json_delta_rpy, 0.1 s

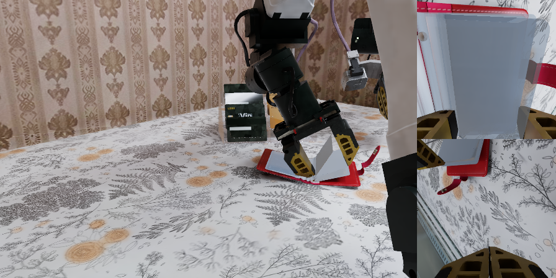R 210 -132 83, -18 64 -75, 40 -65 -65, 0. L 230 52 28, -44 -26 -86, -73 -46 51, 49. Camera -8 536 228, 69 -65 -30, -69 -73 0

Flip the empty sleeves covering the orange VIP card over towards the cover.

{"left": {"position": {"x": -0.2, "y": -0.3, "z": 1.3}, "rotation": {"roll": -0.7, "pitch": 0.8, "yaw": 0.3}, "grip": 0.77}}
